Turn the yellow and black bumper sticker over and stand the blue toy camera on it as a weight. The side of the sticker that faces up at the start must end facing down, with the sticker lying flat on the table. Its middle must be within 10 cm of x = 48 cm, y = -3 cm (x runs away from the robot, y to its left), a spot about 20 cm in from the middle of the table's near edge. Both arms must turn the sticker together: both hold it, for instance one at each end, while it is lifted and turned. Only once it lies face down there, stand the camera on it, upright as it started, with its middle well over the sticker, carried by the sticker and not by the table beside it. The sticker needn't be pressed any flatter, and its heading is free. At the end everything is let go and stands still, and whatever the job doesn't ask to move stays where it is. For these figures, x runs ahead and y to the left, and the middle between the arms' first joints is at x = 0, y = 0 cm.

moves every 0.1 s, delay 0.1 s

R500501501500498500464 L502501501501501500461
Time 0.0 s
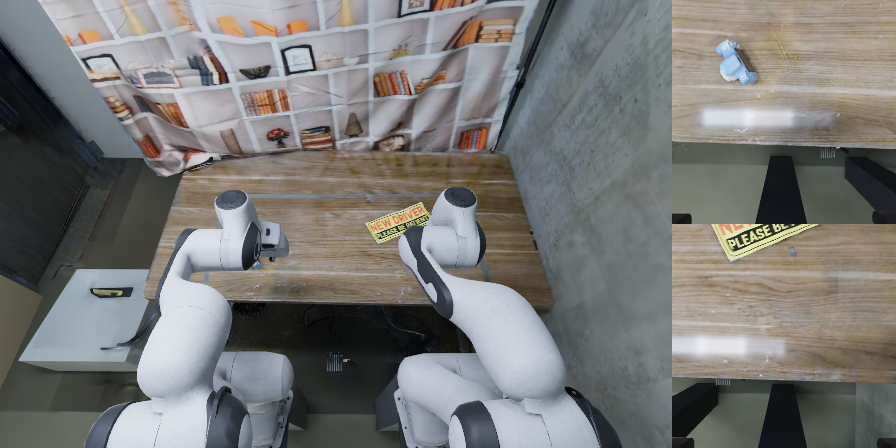C558 R565728370500600500600500499079e563642255 L439731370500600498600500501079e438643257

R501502503501496501466 L503502502501502500462
R502505508502491501482 L509504505503506501478
R503508513503486502500 L514507508504509501500
R505514522504479503506 L525513513506513502510
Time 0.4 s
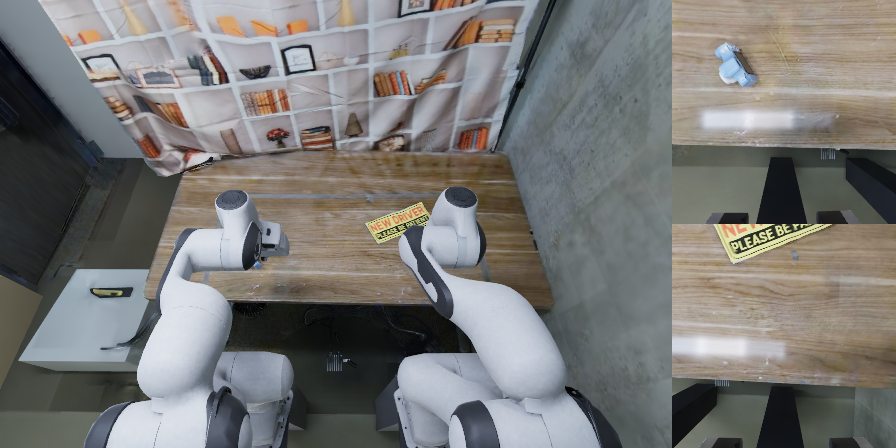C558 R566728372499600503600501505043e564642257 L440730372500600500600500498041e438643258

R506519530505474503500 L533519516507517503500
R509525541505469503500 L545526521507520504500
R511528550506466502500 L553530525507521504500
R513532561507463501500 L562535531508523505500
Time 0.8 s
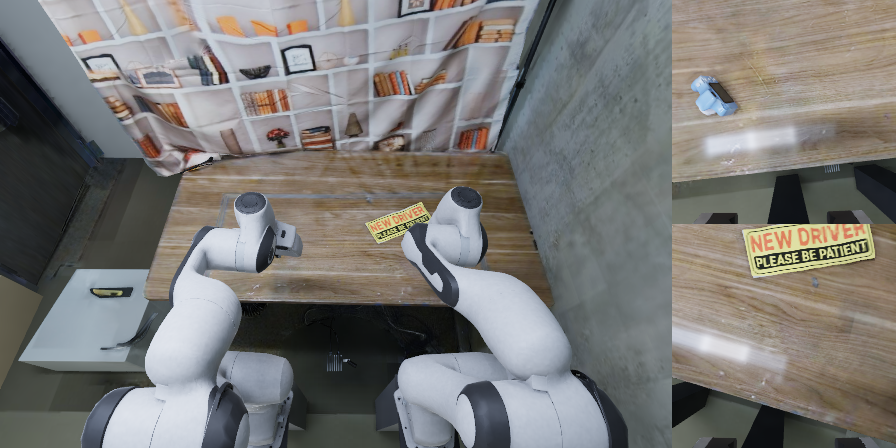C558 R568733381494599510595502532043e567639266 L452734377498600509598504481039e438641263

R514535569507462501500 L568538535508524506500
R514538574508462500500 L572540539507524507500
R515541578508463500500 L576540543507522507500
R516543579509464498500 L578540546506521507500
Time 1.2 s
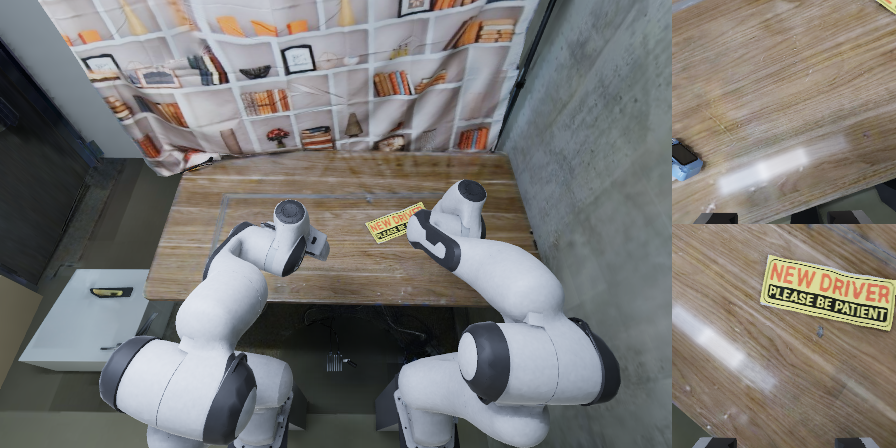C558 R572741399488598517576498564043e569637287 L472743386494598520590514459039e441638279

R517544580509465497500 L580541548506520507500
R517545581510465496500 L580543549505519507500
R517545581511465495500 L579545550505518507500
R517547580511466494500 L578547550505518506500
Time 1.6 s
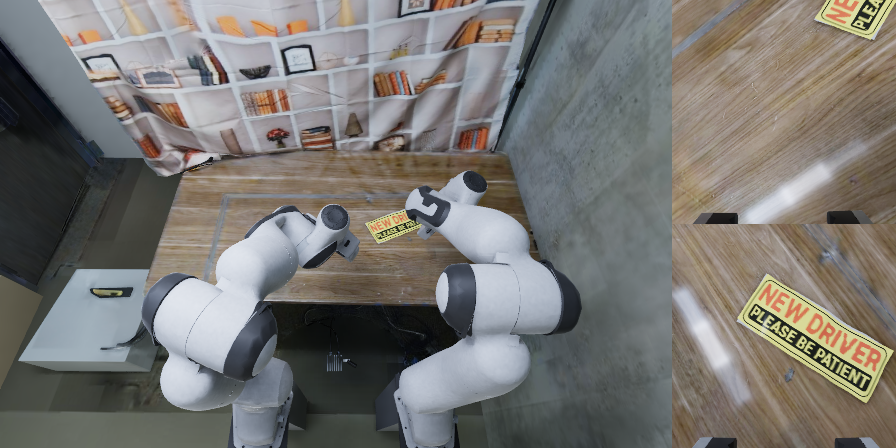C558 R576750417483596522554490584043e566640309 L492751396490595529579525444039e447638299

R518548579512466494500 L577548550505518506500
R517548575512468495500 L574549547505517507500
R517548571512469495500 L571548544505516508500
R515546564513471496500 L562546540505515510500
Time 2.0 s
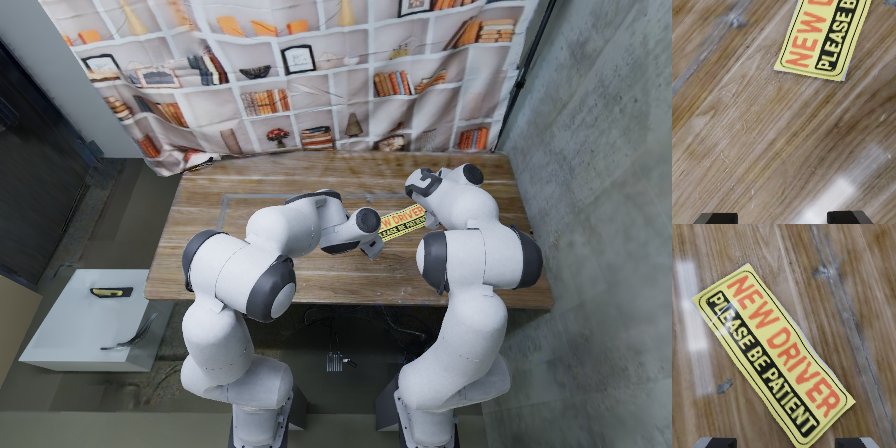C558 R580762437480594527523477595043e563649330 L514762407491592537564534431039e454645323

R514544559513472496500 L556544538505514510500
R511541552513474496500 L548541534505513510500
R510538548513476496500 L542539531505512510500
R508535541512478496500 L535536527505511510500
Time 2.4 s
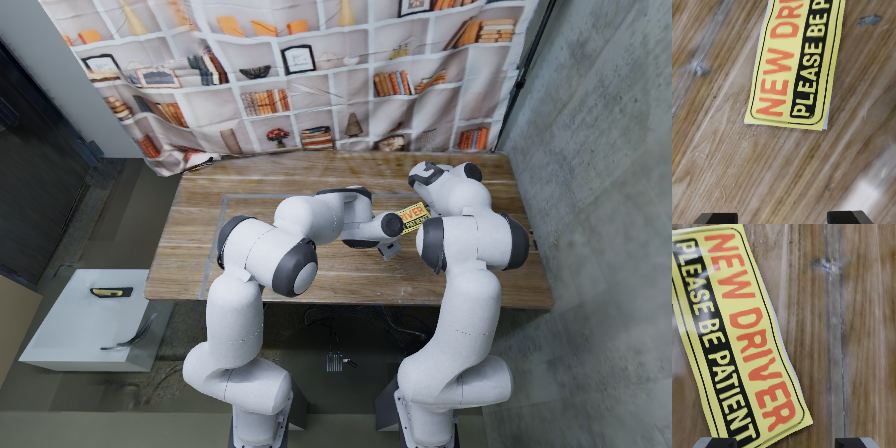C558 R584773452476592532494466594043e567660344 L530773415489590543549542424039e463656337

R507533536511480497500 L530533524505510510500
R505528529510483497500 L523528520505509509500
R505525525509486498500 L518524518504508508500
R503519519508490499500 L512518514504506507500
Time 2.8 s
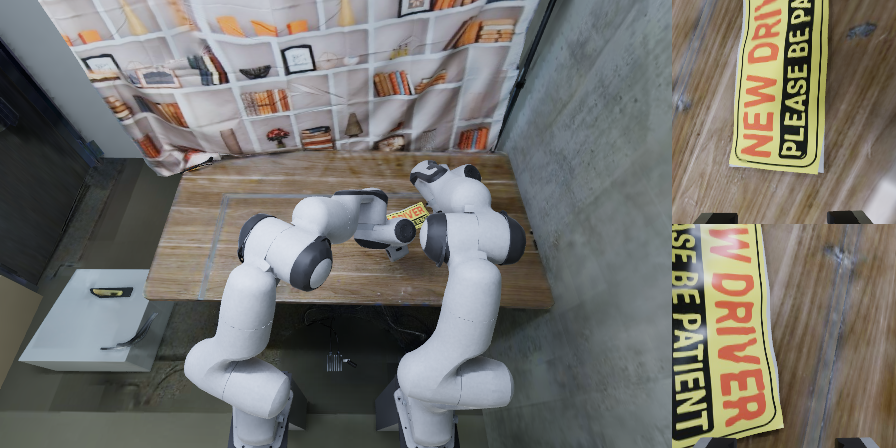C558 R586781460473590535475458587043e572669351 L538782420487587547538548421039e470665343

R502515515506493499500 L508514512503505506500
R502510511504496500500 L505509509502503504500
R501507508503497500500 L503506507502502504500
R501505506503498501500 L501505506501502503500
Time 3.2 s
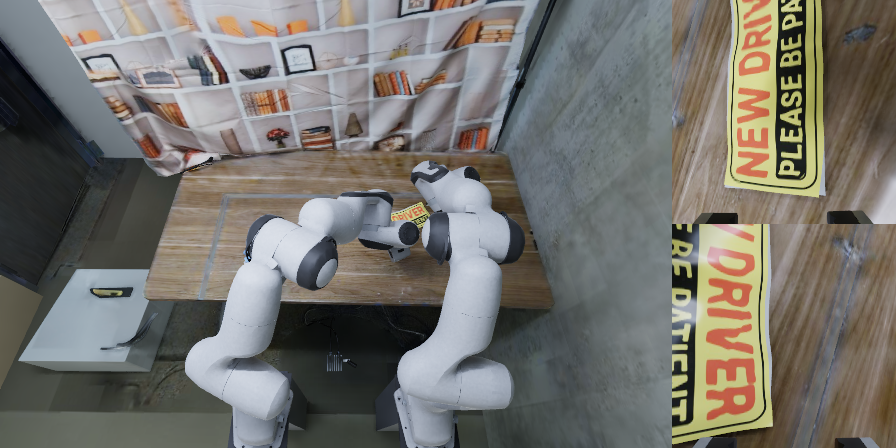C558 R586784463472589537468455584043e574673354 L541785422487586549534551421039e472669345

R501505505 L500504504501502503500
R501505504 L500505504501501503500
R501506504 L500505503501501503500
R501505503 L500504503
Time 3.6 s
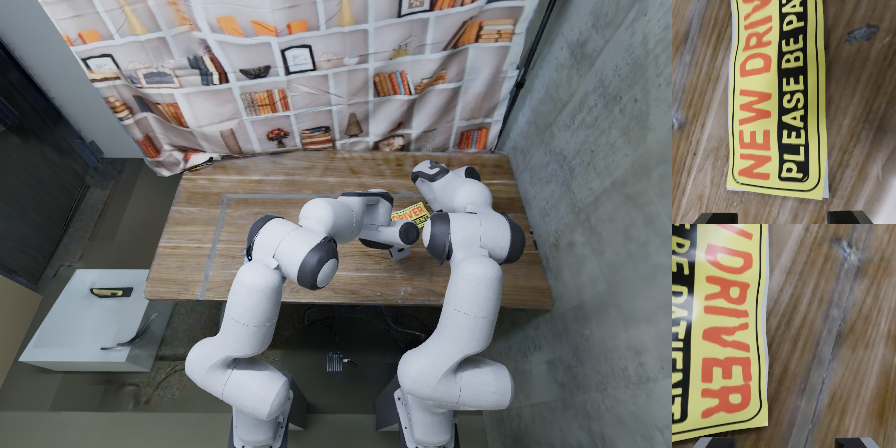C558 R586784464471588538467454583043e574673354 L541785423486586550533551421039e473669346

R500504502 L501503502
R500502502 L501502501
hold
hold
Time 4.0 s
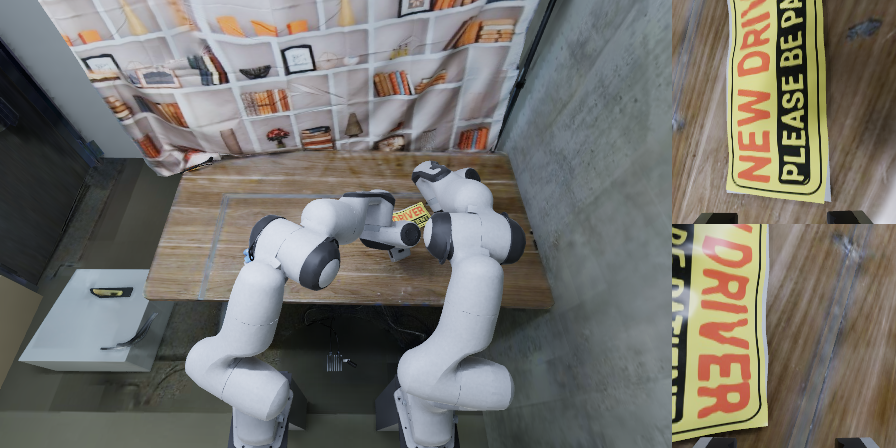C558 R586785464471587539467453582043e575674355 L541786423485585550531552421039e474670346

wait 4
R500506498 L499504499
R500511498499501500500 L499510499
R500522498 L498520499500501500500
R500530498 L499529499
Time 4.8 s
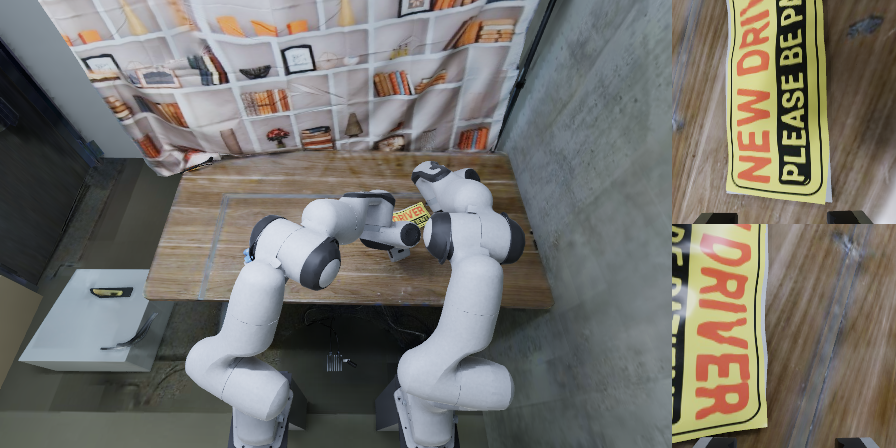C558 R586786464471587539468453582043e575675355 L541787423485585551530553421039e474671346

R500531499 L501530500
R501528501500501500500 L503528500
R501521502 L505520501500500496500
R501516504 L505513502500500496500
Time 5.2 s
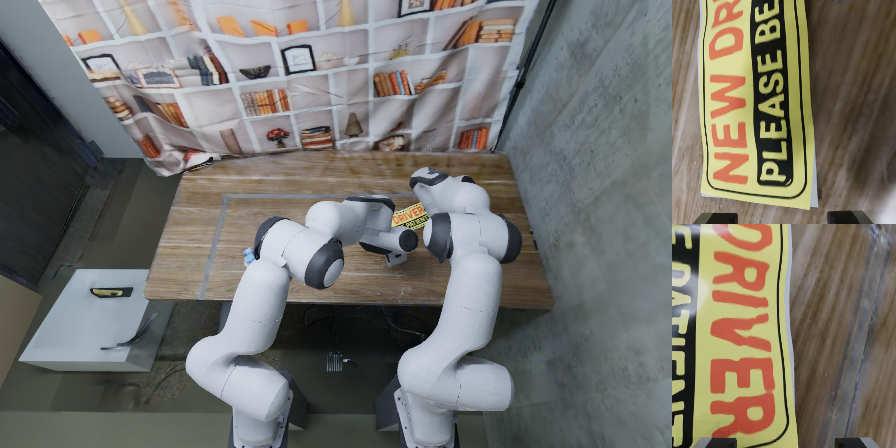C558 R586796463471588538469454583043e576680358 L539796423483584551528554420039e476675348

R501511504 L505507502500500495500
R500510504 L505503502500500495500
R500509503 L505502501500500496500
R500508502 L504502500500500496500
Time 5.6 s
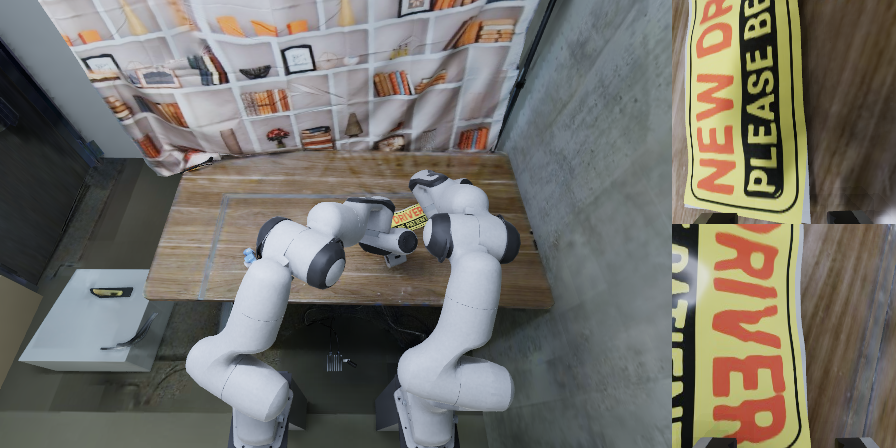C558 R586799463471588538469454583043e577682359 L539797424483584551528554420039e476677349

R500506502 L504502500500500496500
R500505501 L504502499500499496500
R500505501 L503502499500499497500
R500505501 L502502500
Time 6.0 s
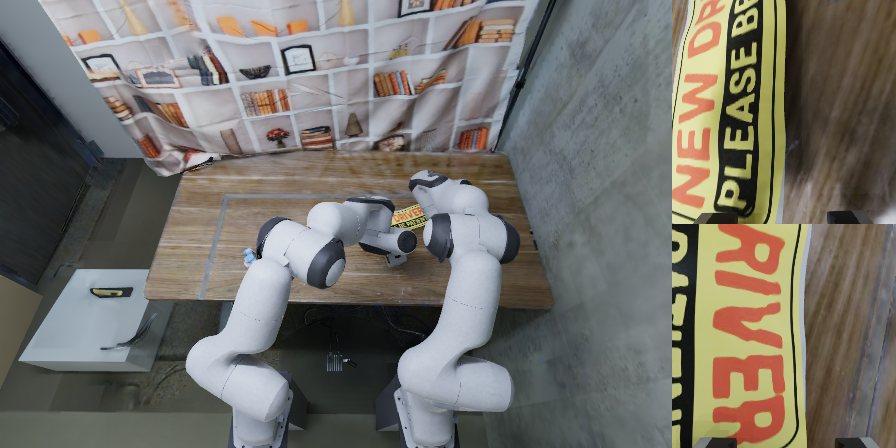C558 R586799464471588538469453583043e577683359 L540797424485585551529553420039e476677349

R500505501
R500504501
R500504501
R500504501
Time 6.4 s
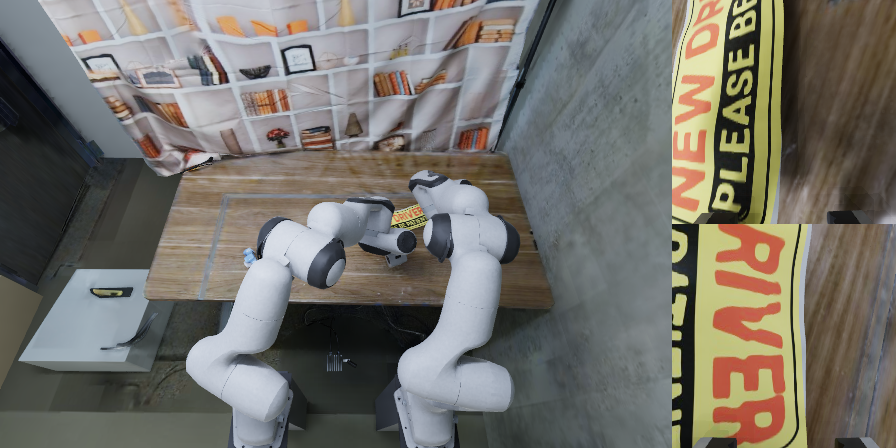C558 R586799464471588539469453583043e577683359 L541797424486585551530553421039e477677349

R500504500
R500504500
R500504500
R500504499
R500504499
R500503499 L501501507500498500500
R500503499 L502503515500495500500
R500502499 L500504520500495500500
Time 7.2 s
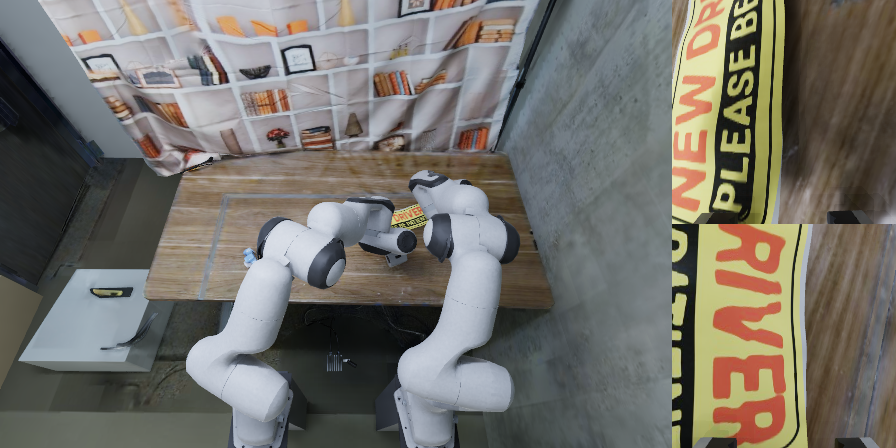C558 R586800464471588539469453583043e578683359 L541797425486585551531553421039e477678350

R500502499 L496505521499495500500
R500502499 L494506517499496501500
L494505514498497501500
L496504507498498501500
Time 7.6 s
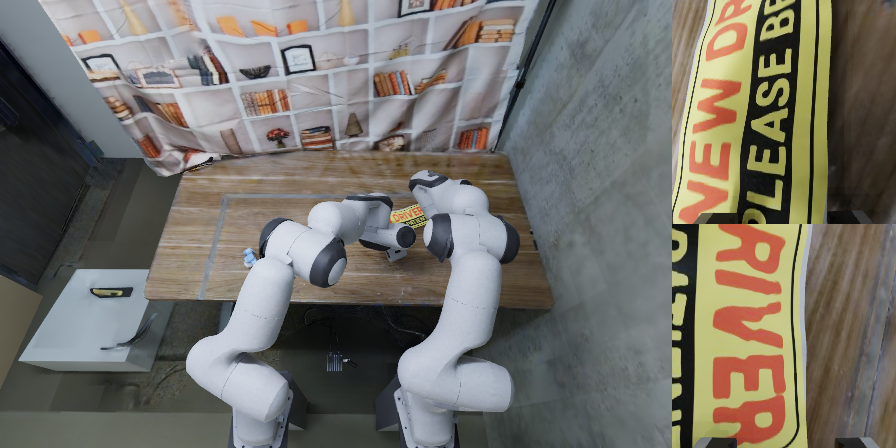C558 R586800464471588539469453583043e578683359 L540798430485584552534554423039e477680351

L498503502497499501500
L499503499497499502495
L499503497497500502495
R500500499 L500503496497500502491
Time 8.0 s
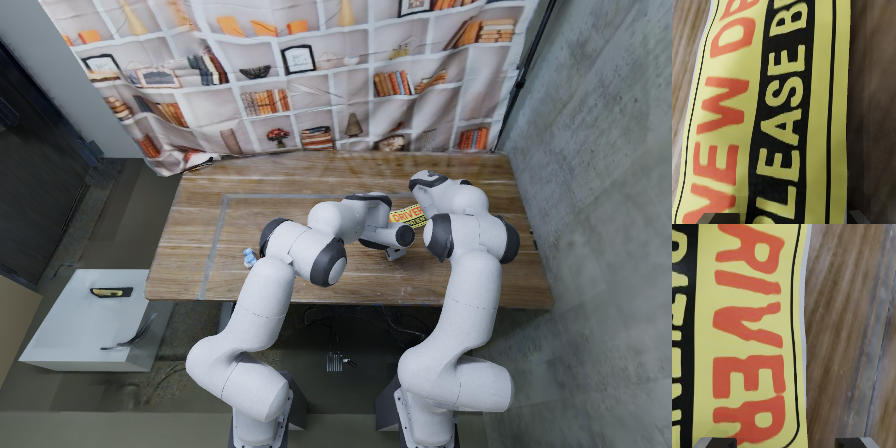C558 R586800464471587539469453583043e578683359 L540799431485584552534554423032e477682352

L500503495497499502500
R500498499 L501502495498499502491
R500496498 L500501495499499502492
R500495497 L499500496499499502488
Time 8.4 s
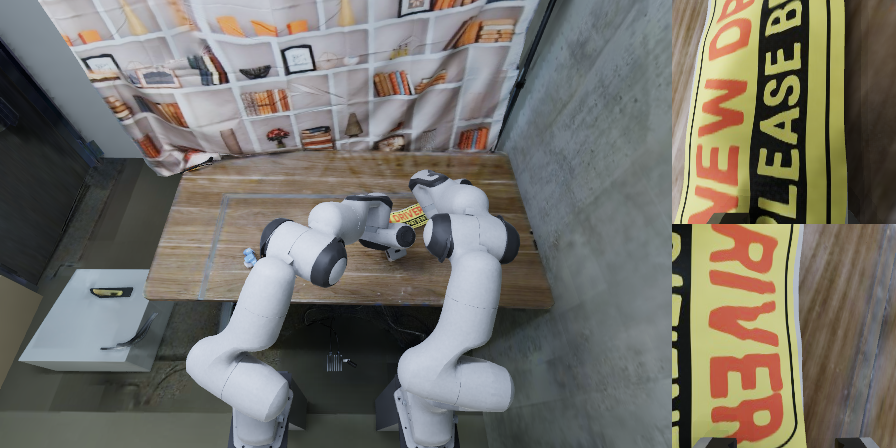C558 R586798465471587540469452582043e577683359 L541799430485584552534554423026e477682352

R499496495 L496499499499498502492
R499492492498499500509 L494499500499498502489
R500488489497499501509 L493499501500498502491
R501474481496497503509 L493498501500498502490
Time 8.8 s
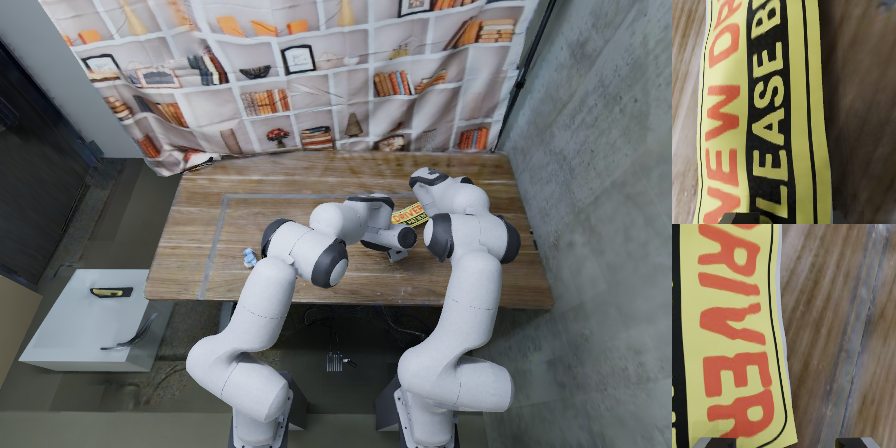C558 R586796466471587541469451581047e578682358 L542800430485584552533554423018e478682351

R503462472494495506505 L494497501500498502491
R506457457493493508505 L494496501501498502493
R509453445492491510500 L494496501501498502494
R509464435492490511500 L493497500501497503495
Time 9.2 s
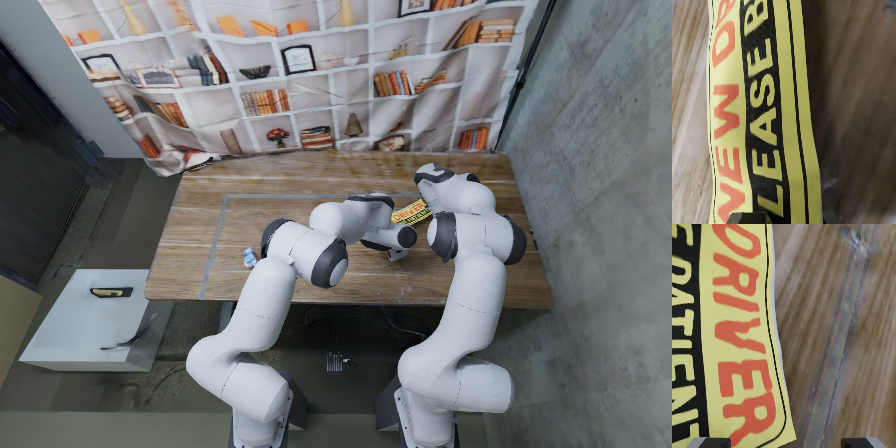C558 R588789462464586537468451581049e580677355 L542798431485583553533555423013e478681351

R507475429493489513500 L493498499501497503500
R501494437493489512500 L493499498501498503500
R496508448494490512500 L493499497501498503500
R492509465496492509500 L493499497501498503500
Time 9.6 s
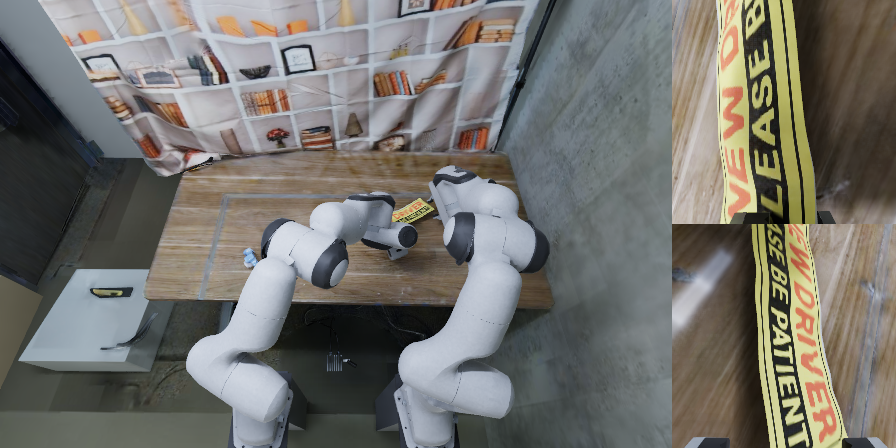C558 R591789447451582529466452581049e586671349 L542797432485582554533556424011e478681351

R490507479497494507500 L493499497501498503500
R491500488498497505500 L493500496500498503500
R493494492498498504500 L493501496500498503500
R495490494499499503500 L493501496500498503500
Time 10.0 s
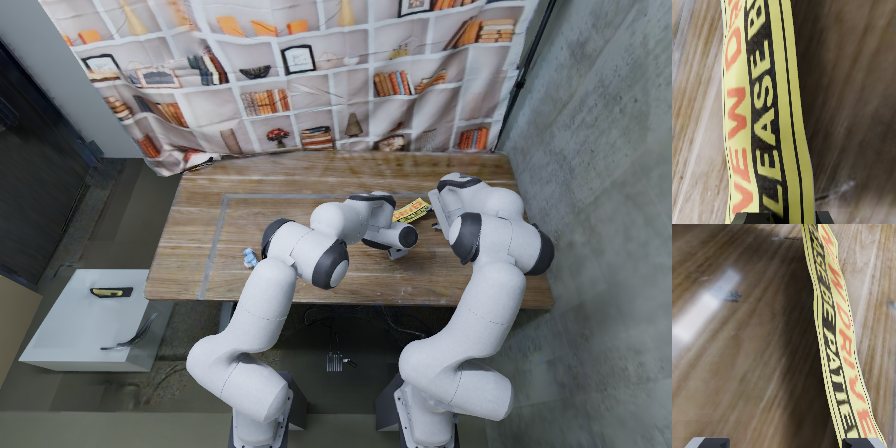C558 R590793443447581525465452580049e588672349 L542797432484582555533557425010e478681350

R497488494 L493501495500498503500
R498488494 L493501495500498502500
R498488494 L494502495
R499488495 L494502496
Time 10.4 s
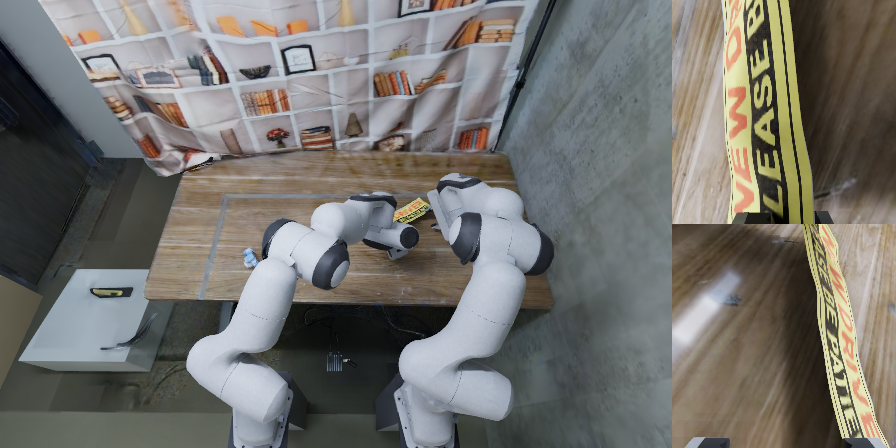C558 R589793443446580525465452580049e588672349 L541796432483581556533558425010e479681350

R499489495 L495502496
R499492496 L495501496
R499496495 L496501496
R498499495 L497501497
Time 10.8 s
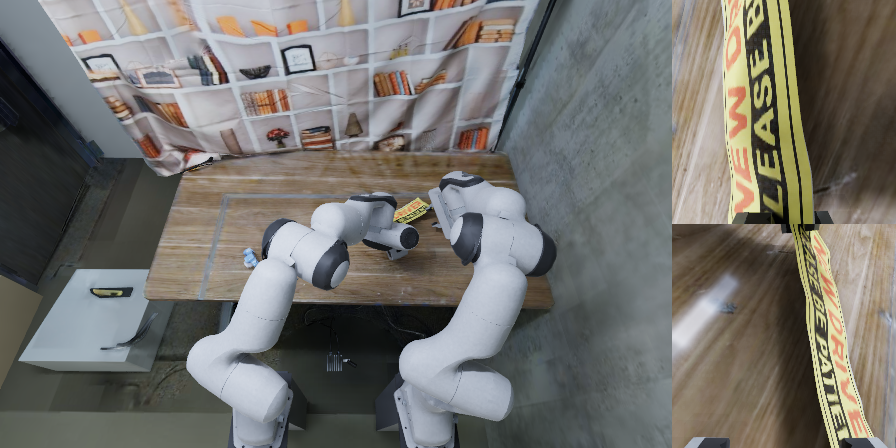C558 R589790443444579525465451580049e588671348 L540796431482581556533558426010e479680350

R499501496 L498502498
R500501498 L500502499
hold
hold
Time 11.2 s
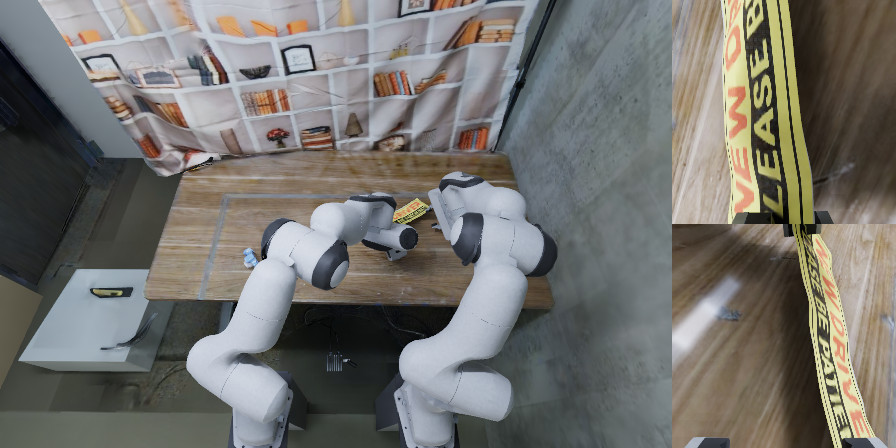C558 R589790442444580524465451580049e588670348 L540797431481581555533558426010e478680350

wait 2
R495505514500497499500 L501501500499497500500
R489510528500493499500 L501501500499493500500
R486513534500493499496 L501501500499493500500
R486517536499495500500 L501501500499494500500
R490519529498497500493 L502501501499496500500
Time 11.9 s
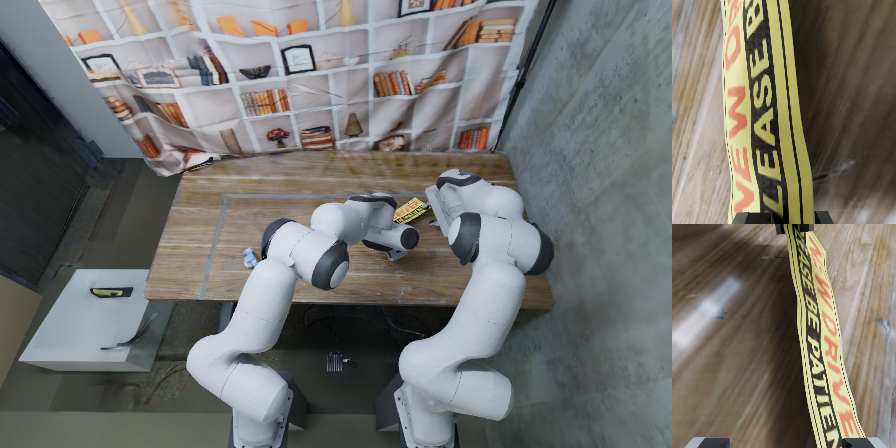C558 R586790446444579523462451578045e587671349 L539796430479581555535558427010e478680350

R494518523 L502501501
R498515516 L503501502
R501511511 L503501502
R501508509499499499491 L503501502
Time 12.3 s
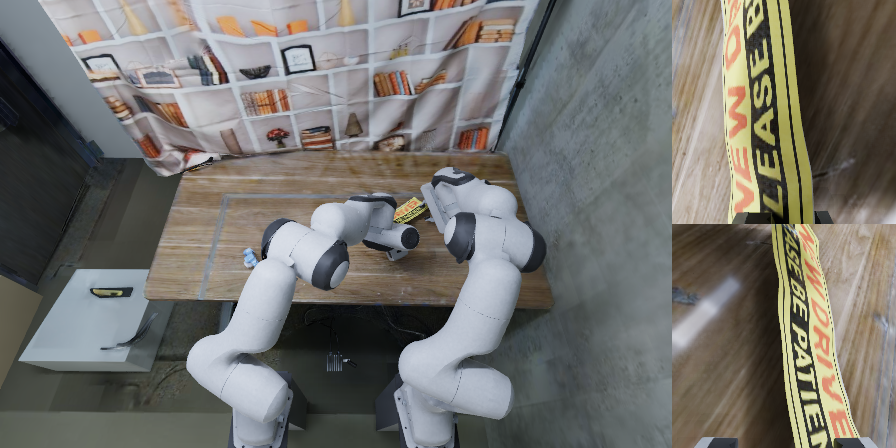C558 R584793450443579522461451578042e587676352 L539796430478581554537558428010e479680350

R501507508499499499491 L503501502
R501507507 L503502502
R501507507498499499505 L503502503
R501507507 L503502503
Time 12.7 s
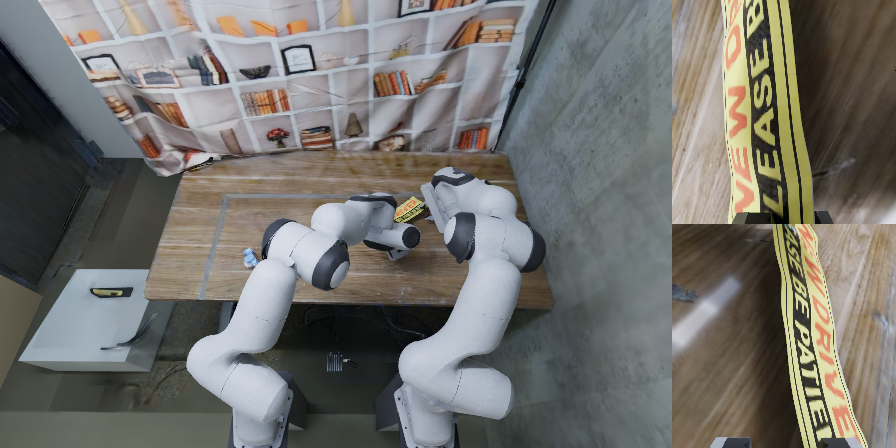C558 R584793451443579522461451578030e587676353 L539796430477582553538558428010e479680349

R500507507 L503501503
R499506505 L503501503
R499504503500499500488 L503501503
R500502502500499500488 L503501503
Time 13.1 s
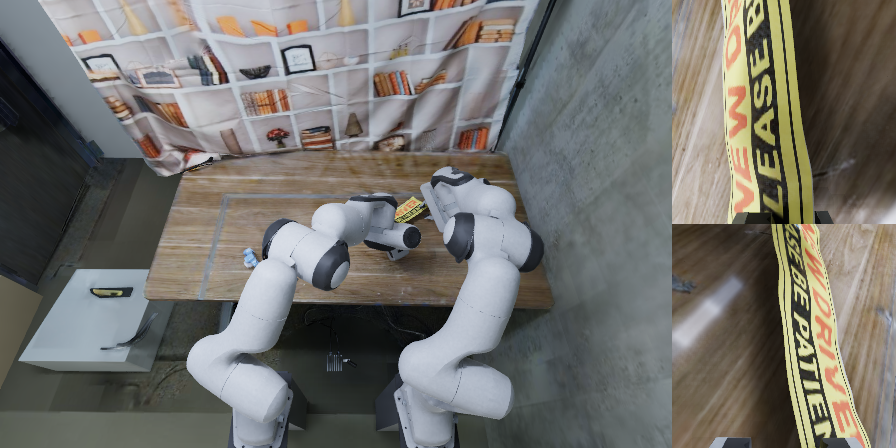C558 R584794452444580521460452578024e587678354 L539797430477581553538558428010e479680349

R500500500500500500494 L503501503
R502502496499500500506 L503500502
R502501497 L503500502
R501500497 L503500502
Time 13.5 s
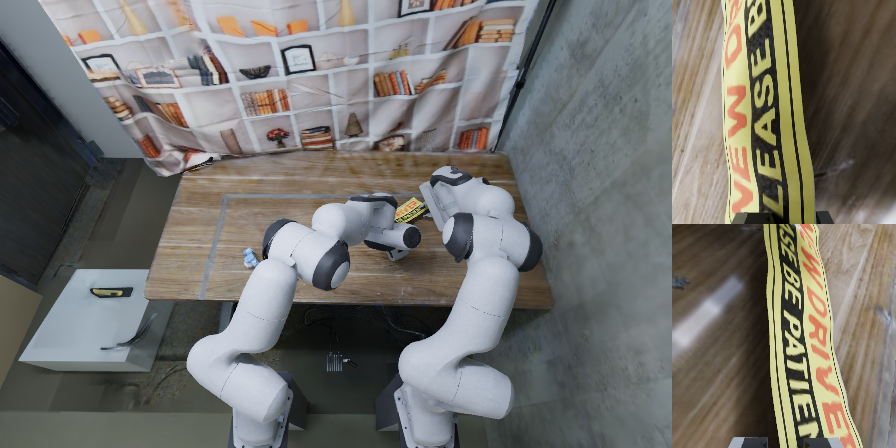C558 R584794453443580520460452578016e587679354 L539797430477581553538558428010e479680350

R501500497 L503500502
R501498498502500501492 L502498503501501499500
R500495500504500502492 L502495504502501500500
R498490503508500504488 L500490507505501501500
R497485505512500506490 L499485509507501503500
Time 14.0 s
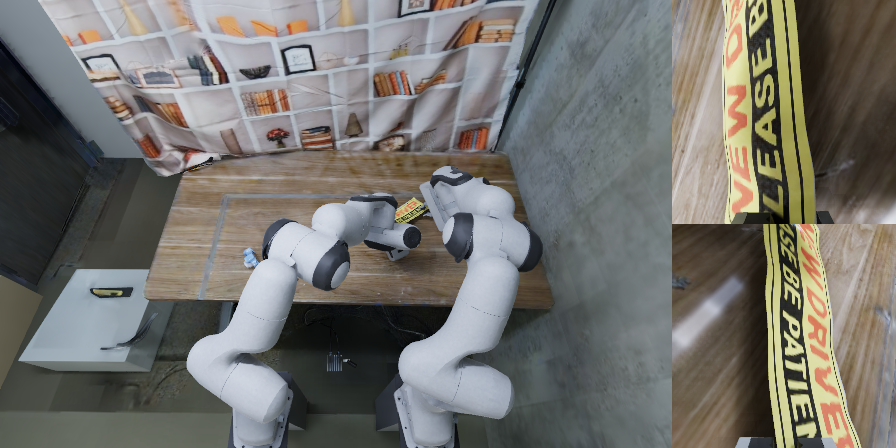C558 R584794453443580521460451578010e587679354 L539797430477581553537558428010e479680349

R495480509516500509491 L497480512510501504491
R493477511518501509492 L495476514512501504491
R492478510517501508493 L495476512511501504493
R492480509515501507494 L495477511510501503494
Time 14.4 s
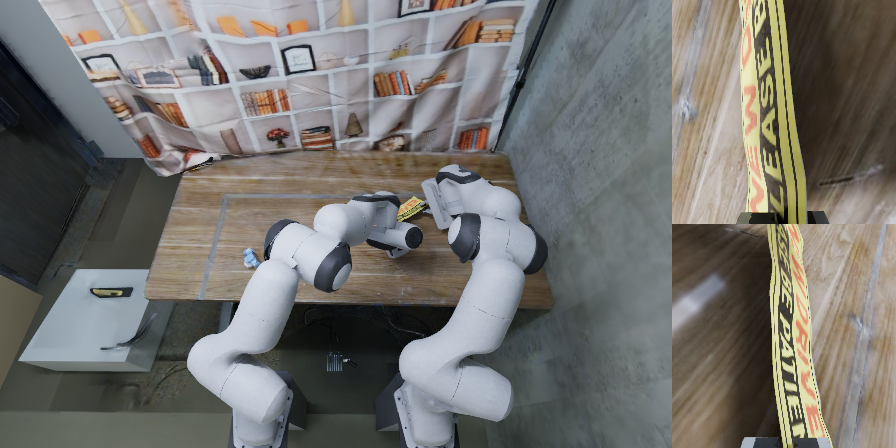C558 R583791456438573529463440571006e590679353 L538794433474577558535563431006e480680349

R493485506511501504495 L496481507508501502505
R494489503508501502500 L497484505507501500506
R495492501506501501500 L498486503506500500507
R496493501505502501497 L499487502505500500500
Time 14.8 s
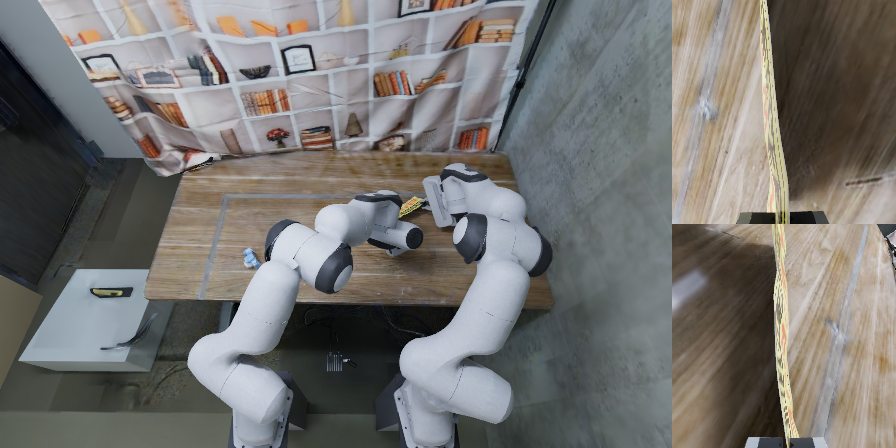C558 R582788457434568534466434567003e592678352 L537792435472574561533567433007e481679348

R496494500505502501497 L499487501505501500500
R496494500505502500497 L500487501505501499500
R497494500504501500497 L500487501504501499500
R498495499 L500487498503500499508
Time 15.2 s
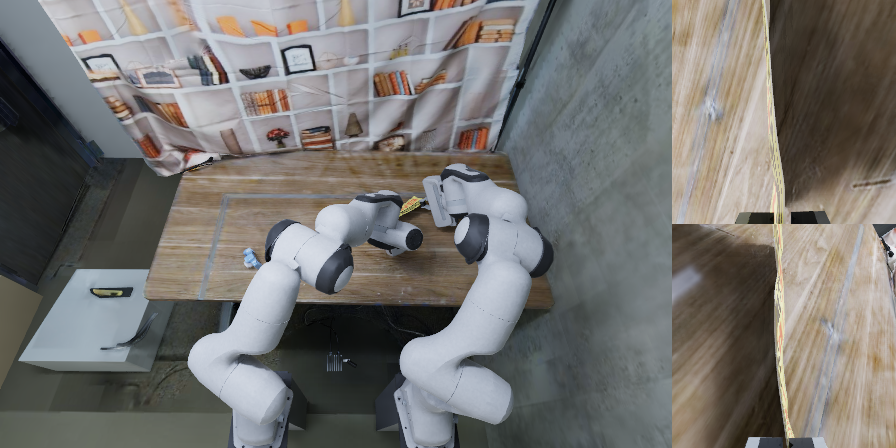C558 R582788458434566536467431565003e593678352 L537791436472573563533569435007e481679348

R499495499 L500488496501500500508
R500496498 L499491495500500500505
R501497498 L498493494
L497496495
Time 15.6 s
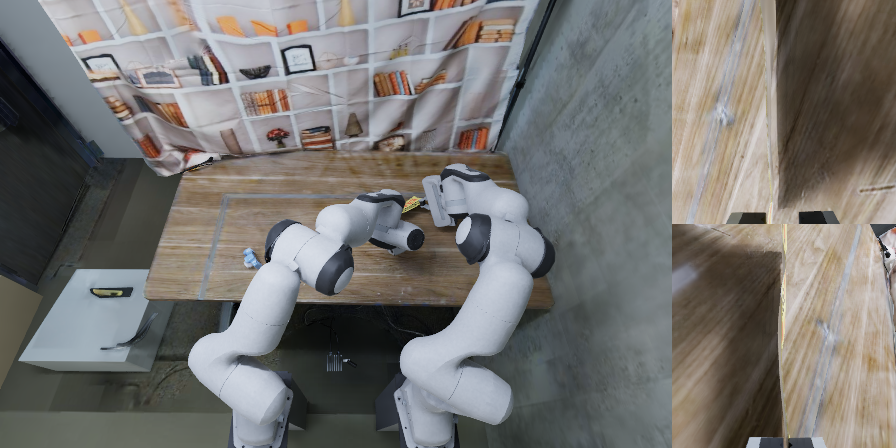C558 R581786458434565538467430564000e593677351 L539788436473572564533570436014e481678347

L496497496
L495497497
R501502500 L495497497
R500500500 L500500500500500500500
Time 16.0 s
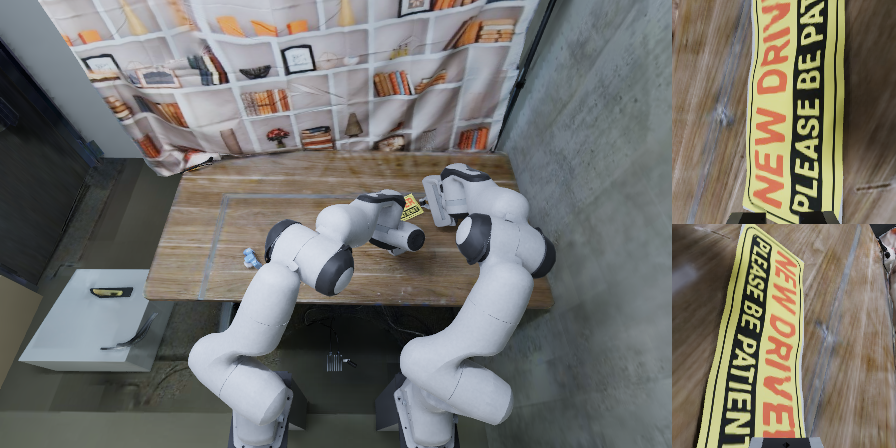C558 R581786457435565538467430564000e593677351 L539788435473572564533570436014e481677346

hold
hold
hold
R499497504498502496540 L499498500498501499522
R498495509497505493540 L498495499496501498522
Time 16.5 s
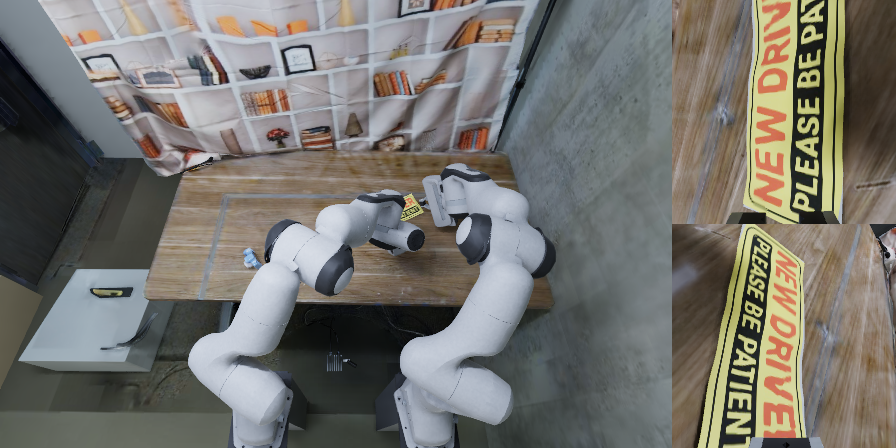C558 R581786457435566538467430564004e593677351 L539788435473572564533570436019e481677346

R493492524493510485536 L493490497492503496513
R486489537490515479514 L487485494487504494500
R483493545488517476500 L484489493484506493500
R481497551490518475500 L483493492484507492500
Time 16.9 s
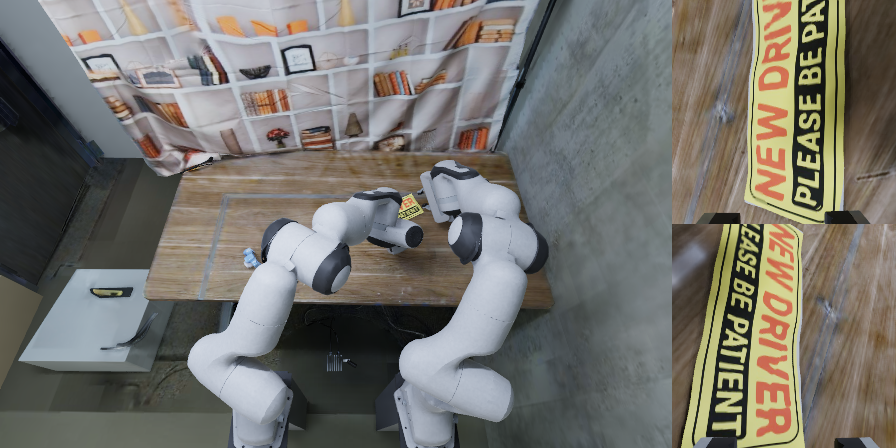C558 R580784464452578540464441572042e585676353 L537786435476577560534564431036e478675346

R487504542493515480500 L487500493486506493500
R494511532495512485500 L492505492489505494500
R502514522497508491500 L498505493492504496500
R507513516498505495500 L502503494495503497500
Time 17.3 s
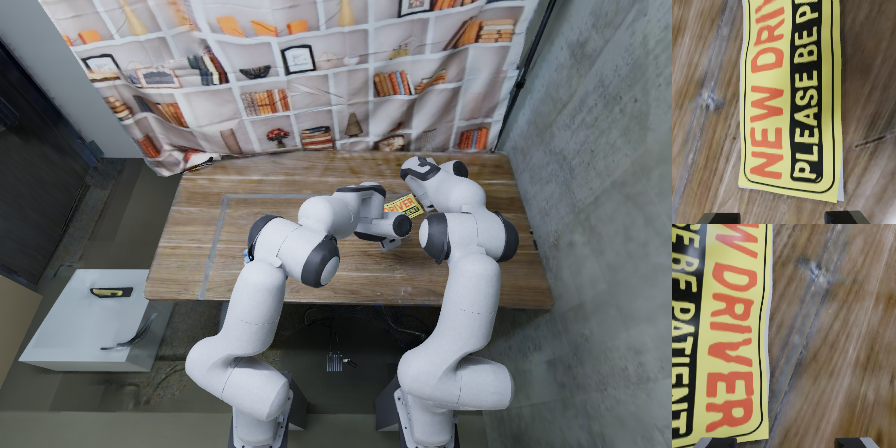C558 R575783472470587540464451580042e573677357 L532786434481583553534556425036e473672348

R507510513499503497500 L504501496496503497500
R504507512499502498500 L504499498497503497500
R501506512 L503499499497503497500
R499505511 L502499499497502498500
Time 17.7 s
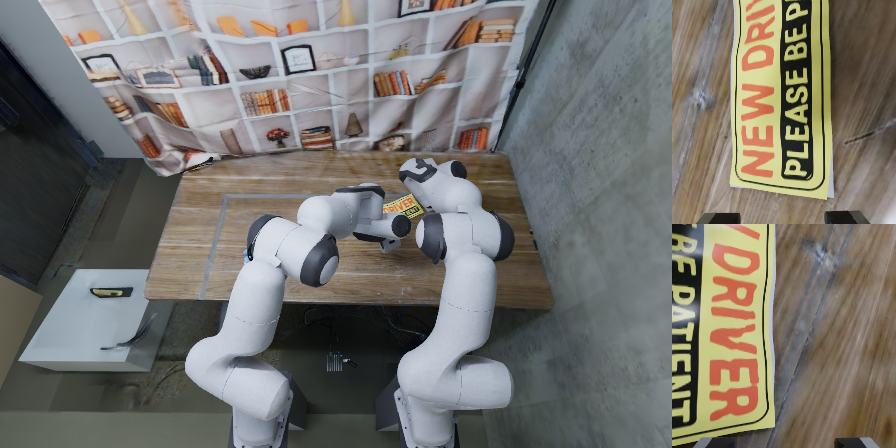C558 R577784473472587540465452580042e572678358 L533786433481583552534555424036e472672348

R499505510 L501499499497502498500
R498504508
R499502505
R500500502
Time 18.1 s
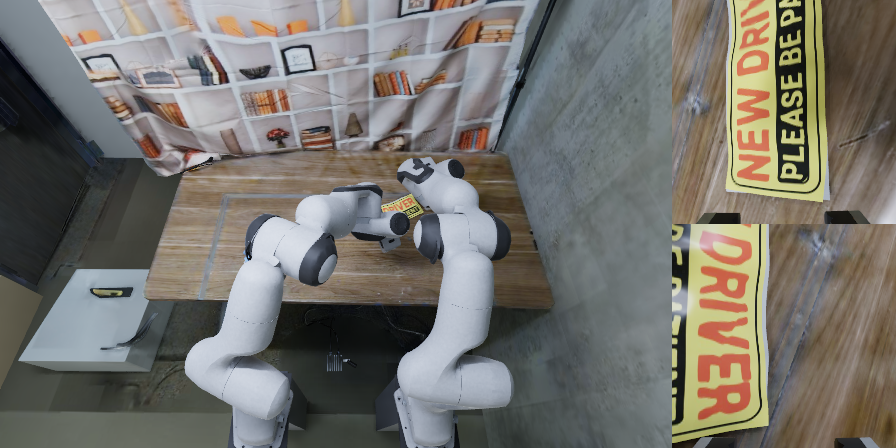C558 R577786475474588540465453581042e571681359 L533786433484585550534553422036e471671348

hold
R501498498
R500498498
R499499497
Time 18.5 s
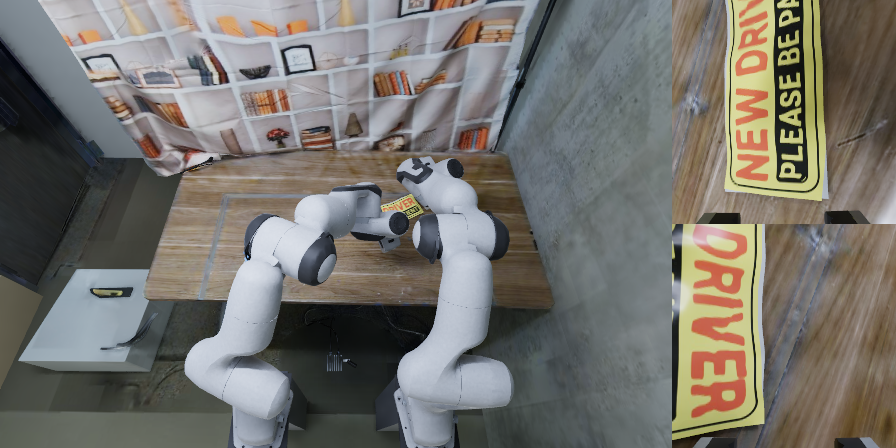C558 R577786476474588540465453581042e571682359 L533786432484585550533552421036e471671348

R499499497
R499499497
R500499498
R500498498
R500498498
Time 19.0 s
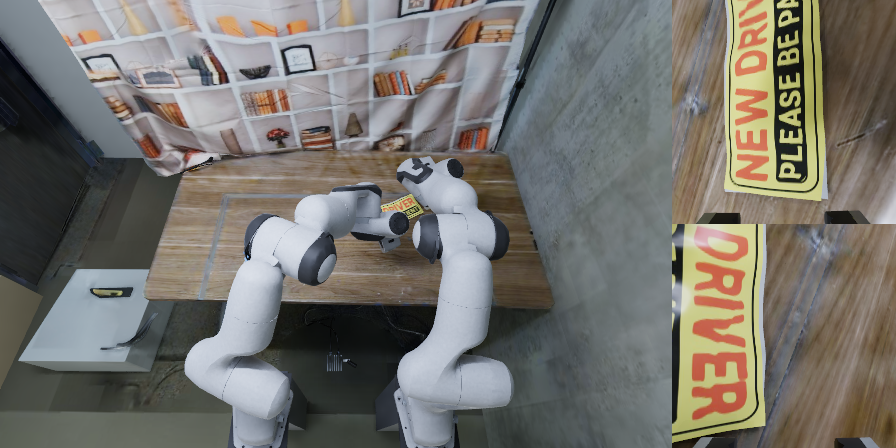C558 R577786476474588540465453581042e571682360 L533786432484585550533552421036e471672348

R501509498 L500511501
R502520497500501500500 L500521501
R502531497 L500532502501501500500
R502540498 L502540503
R502535500 L503535504
R502528504503501500500 L505526507
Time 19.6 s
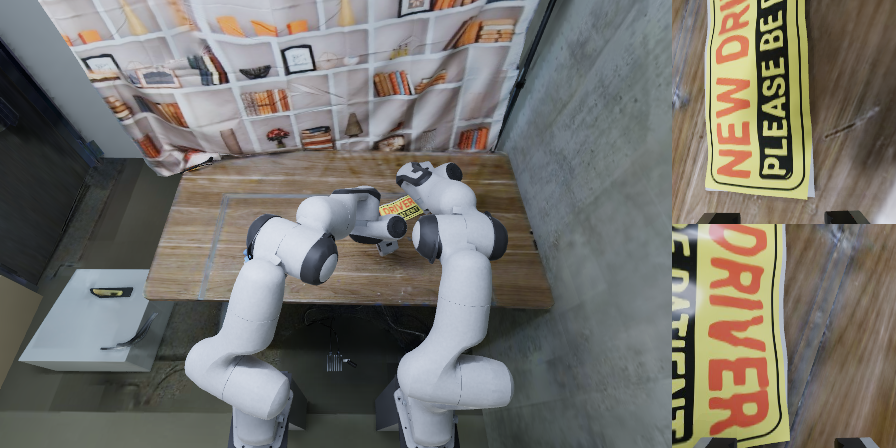C558 R577794473474589537466456583042e571685361 L531794430484586548532551420036e472674350

R502519507504501500500 L507516510
R502514509504500500500 L508508511503501499500
R502511509504500500500 L508506511503501499500
R502511508504500499500 L507506510503501499500
